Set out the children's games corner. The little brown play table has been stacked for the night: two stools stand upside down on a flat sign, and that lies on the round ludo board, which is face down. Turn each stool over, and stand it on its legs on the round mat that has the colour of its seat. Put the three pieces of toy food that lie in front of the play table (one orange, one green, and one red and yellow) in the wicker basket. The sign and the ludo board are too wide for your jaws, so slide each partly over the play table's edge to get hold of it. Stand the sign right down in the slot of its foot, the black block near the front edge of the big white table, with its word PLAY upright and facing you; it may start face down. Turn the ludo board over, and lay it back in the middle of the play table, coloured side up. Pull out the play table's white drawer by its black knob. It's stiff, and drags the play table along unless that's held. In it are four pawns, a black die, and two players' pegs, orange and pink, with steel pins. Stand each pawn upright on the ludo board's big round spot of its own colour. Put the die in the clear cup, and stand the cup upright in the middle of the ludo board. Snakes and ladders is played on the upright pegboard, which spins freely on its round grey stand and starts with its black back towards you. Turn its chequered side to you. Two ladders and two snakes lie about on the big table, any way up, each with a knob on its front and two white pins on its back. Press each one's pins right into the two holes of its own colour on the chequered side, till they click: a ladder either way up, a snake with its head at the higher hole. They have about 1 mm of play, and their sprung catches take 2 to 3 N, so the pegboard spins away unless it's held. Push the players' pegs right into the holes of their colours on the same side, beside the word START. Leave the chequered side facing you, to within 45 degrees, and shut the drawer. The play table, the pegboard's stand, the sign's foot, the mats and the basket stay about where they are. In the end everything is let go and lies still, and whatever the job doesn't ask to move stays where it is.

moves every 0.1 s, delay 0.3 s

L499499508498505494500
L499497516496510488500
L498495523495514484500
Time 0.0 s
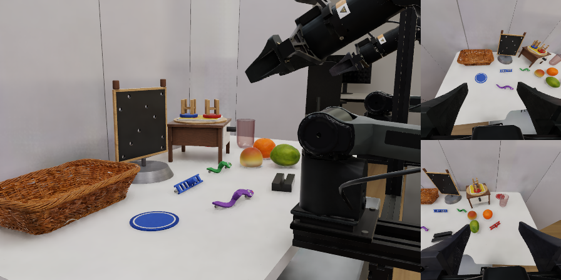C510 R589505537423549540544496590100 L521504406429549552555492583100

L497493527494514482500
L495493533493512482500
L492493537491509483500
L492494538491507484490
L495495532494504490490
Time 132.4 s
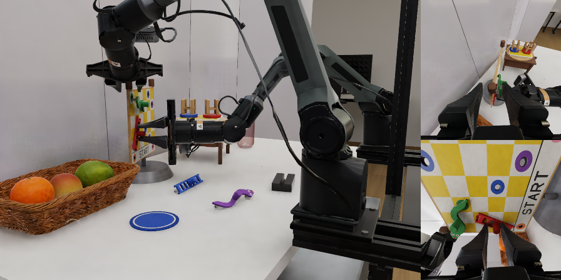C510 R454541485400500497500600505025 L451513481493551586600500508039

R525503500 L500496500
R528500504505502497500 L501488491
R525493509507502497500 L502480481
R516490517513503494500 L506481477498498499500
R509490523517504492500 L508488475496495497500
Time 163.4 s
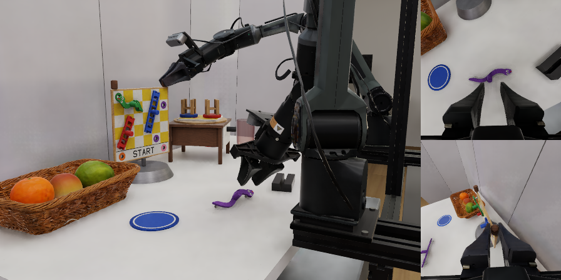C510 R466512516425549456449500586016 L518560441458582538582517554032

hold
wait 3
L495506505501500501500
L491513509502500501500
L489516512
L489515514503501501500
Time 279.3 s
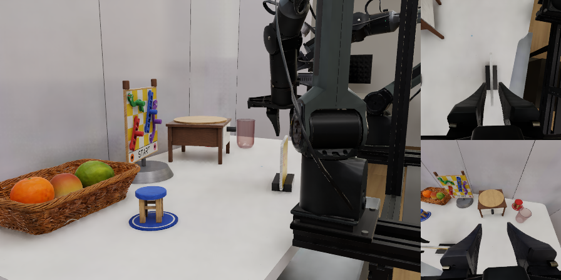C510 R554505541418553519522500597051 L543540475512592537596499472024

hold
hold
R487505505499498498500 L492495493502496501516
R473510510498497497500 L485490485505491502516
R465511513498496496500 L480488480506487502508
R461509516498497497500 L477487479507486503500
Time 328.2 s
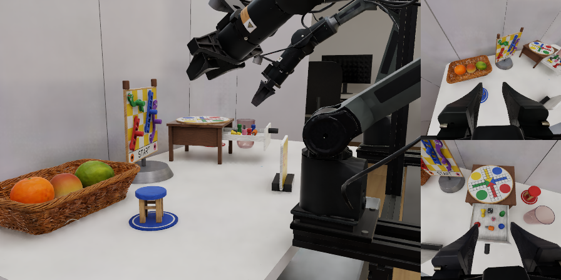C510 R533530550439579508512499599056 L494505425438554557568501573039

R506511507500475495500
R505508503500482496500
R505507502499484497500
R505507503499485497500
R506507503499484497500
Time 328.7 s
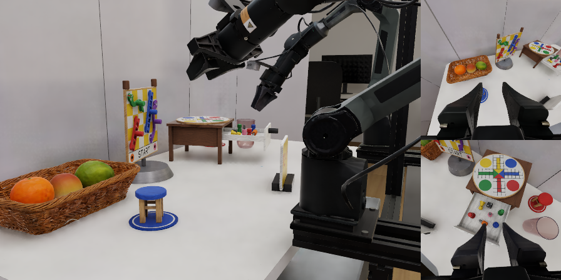C510 R534534555444583493484497599033 L494505425438554557568501573039

R505504500499488498500
R505504500499489498500
R505505501499488497500
R506506502499487496500
R507507502500487496500
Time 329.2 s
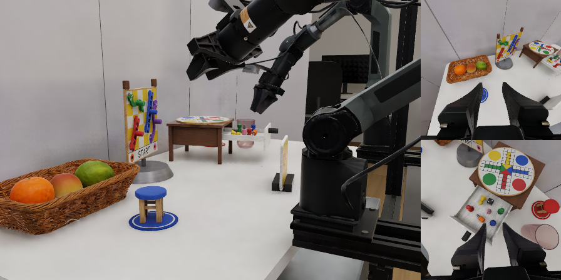C510 R535537558449585484464497593033 L494505425438554557568501573039

R507505500500490497500
R507503499499494498500
R506501498499496499500
R505501498499497499500
R505501497
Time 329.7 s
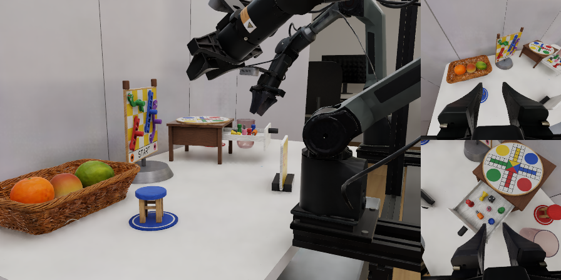C510 R535539559454586478453497588033 L494505425438554557568501573039

R504501497
R504501497
R503501498
hold
hold
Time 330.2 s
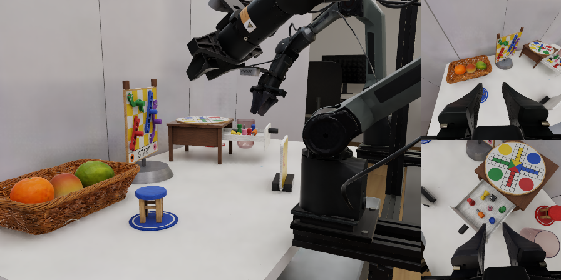C510 R536539559455586476451498587033 L494505425438554557568501573039

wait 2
R497509497499499499500
R493518495499497499500
R491522494500496499500
R488521493
R488517494
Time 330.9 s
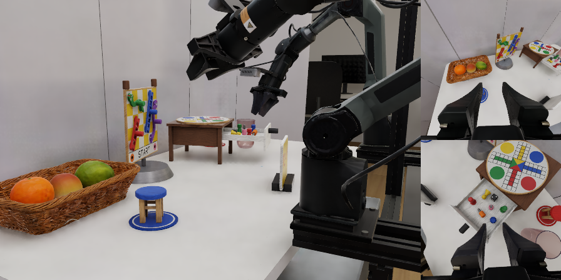C510 R536540559456586475449499586032 L494505425438554557568501573039

R488514495
R491508497
R494504498
R496501499
R496500499
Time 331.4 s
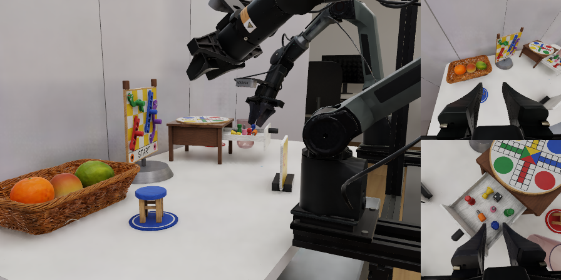C510 R534548557459587474446500584032 L494505425438554557568501573039

R496500499499501501495
R496500499499501501495
R497500499500501500492
R498500500500501500492
R498499500500501500492
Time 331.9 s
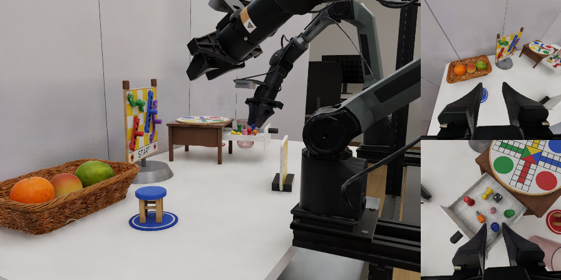C510 R533548556458587473446500584029 L494505425438554557568501573039

R499499501500500500492
R499500501500500500492
R499499501500500500493
R500499500500500500495
R500499500500500500495
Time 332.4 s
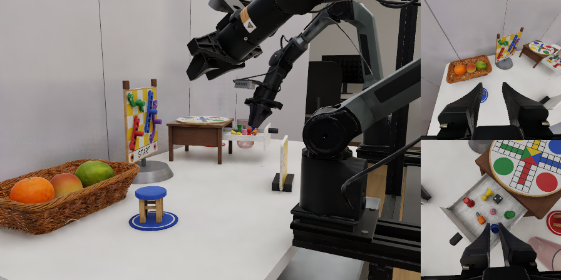C510 R533549556458587474446500584015 L494505425438554557568501573039

R500500500500500500495
R500500500500500500506
R500487500
R500475500
R502465499
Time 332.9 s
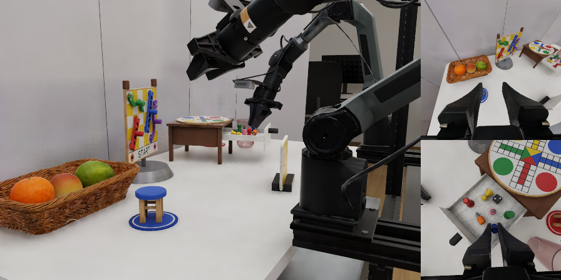C510 R533549556458587474446500584013 L494505425438554557568501573039

R503460498
R503472497
R503484497
R504494498
R503496499
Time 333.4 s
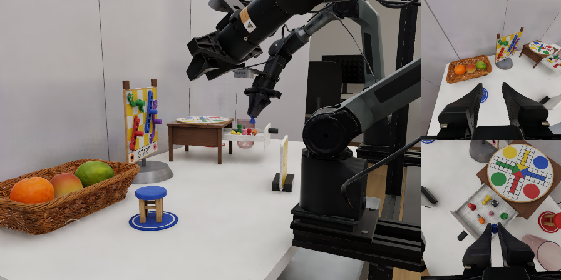C510 R532539557457586474447500585013 L494505425438554557568501573039

R503496499
R503496500
R502497500
R501498500
hold
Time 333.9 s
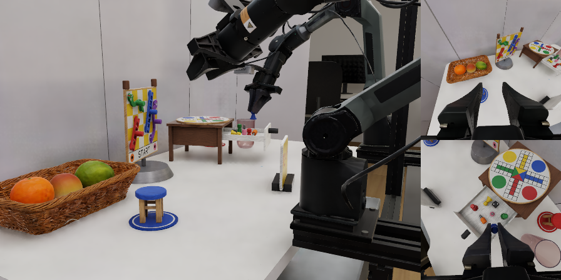C510 R532537556458587473447500585013 L494505425438554557568501573039

hold
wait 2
R486495502500506501500
R472490504500512501500
R468489505500514501500
R464492507499517500500
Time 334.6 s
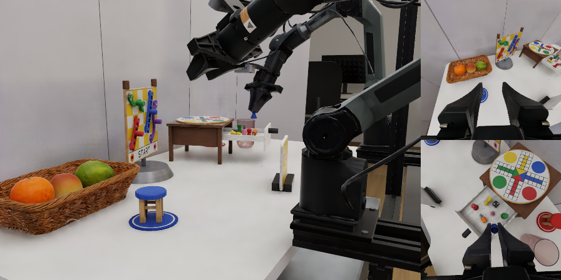C510 R532536556458587474447500585013 L494505425438554557568501573039

R461494508499518500500
R465496508499517500500
R463497508500517500500
R460498508500518500500
R464500508500516500500
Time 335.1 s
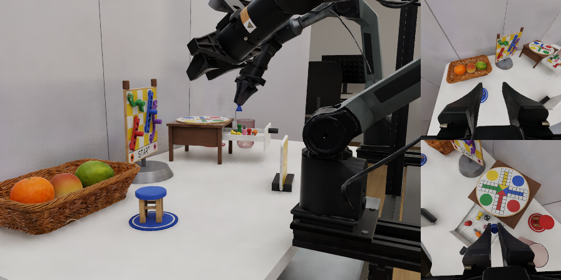C510 R519530557453586481463500593013 L494505425438554557568501573039

R463501508499517501500
R460503509500518501500
R464503508500516501500
R463505508500517501500
R461507509500517501500
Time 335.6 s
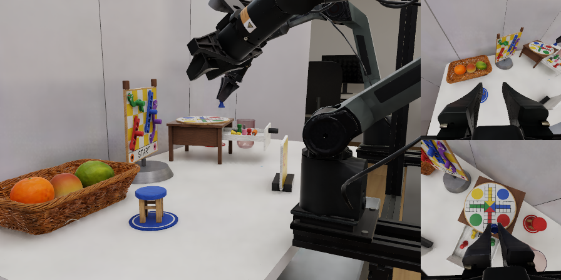C510 R505527559450586492484500599013 L494505425438554557568501573039

R464507508500516501500
R468509507500514501500
R473510506500512501500
R476511505500510500500
R482511503500507500500
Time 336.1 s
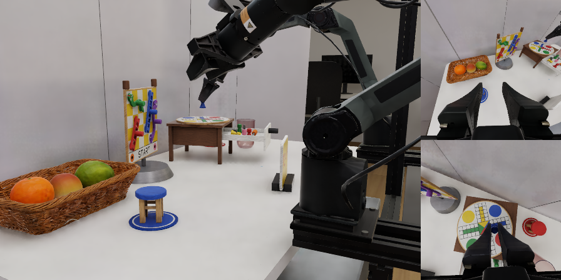C510 R490528562449586503507501600013 L494505425438554557568501573039

R487511502500506500500
R489512502500505500500
R490512502500504500500
R490511502500503500500
R492509501
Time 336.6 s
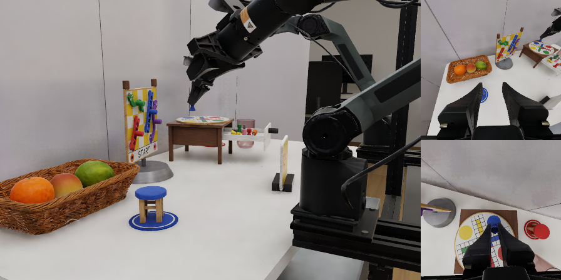C510 R482531564449586509519501598013 L494505425438554557568501573039

R495510500
R496512500
R497513500
R497512500
R497510500
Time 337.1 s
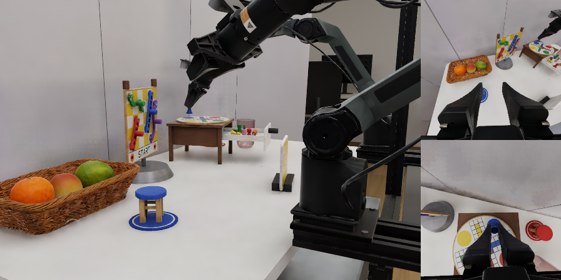C510 R480533564450586511522501598013 L494505425438554557568501573039

R497508500501501500515
R497508500501501500515
R497507500500500501509
R497508500
R498507500
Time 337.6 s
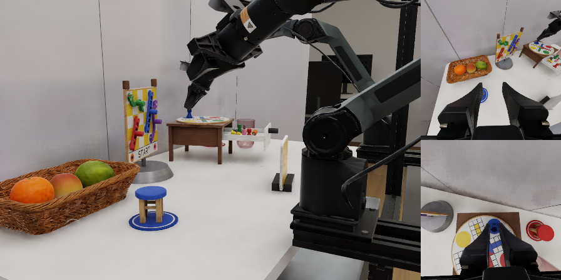C510 R480534564450586511522500597022 L494505425438554557568501573039

R499504500
hold
hold
hold
hold
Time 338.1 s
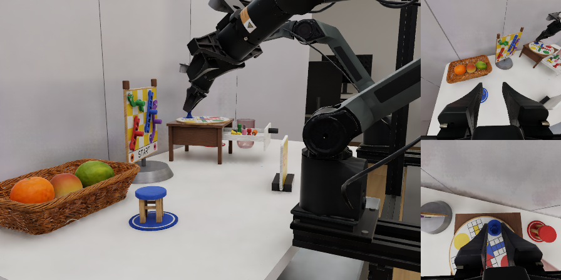C510 R480536564450586512523500597027 L494505425438554557568501573039

R508491498500502500500
R517483495
R526480489500507500500
R531478485500511501500
R533486481501514501505
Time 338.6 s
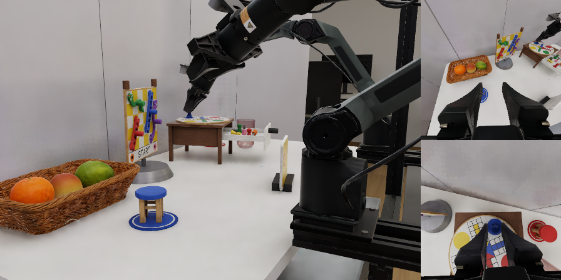C510 R481537564451586511522501597027 L494505425438554557568501573039

R534494479501516501505
R529498482501514502500
R529499482501515502500
R531500481501516502500
R530500481501516502500
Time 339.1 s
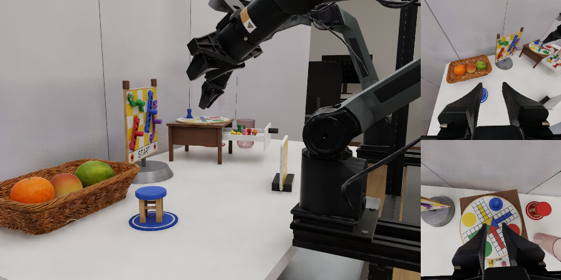C510 R495533556454587518538501592031 L494505425438554557568501573039

R530500481501516502500
R532500481501517502500
R531500482501516501500
R533501482501517501500
R534502483501517500500
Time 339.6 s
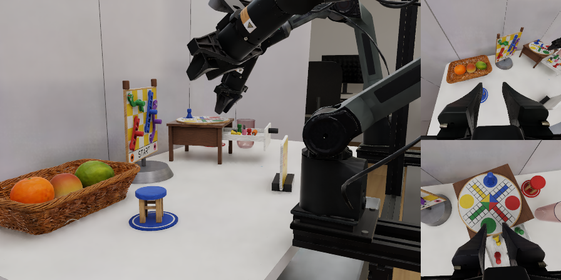C510 R508536547459587527557501582031 L494505425438554557568501573039

R533501484501516500500
R523499491501511500500
R520498494502510500500
R518498495502509500500
R518498495502509500500
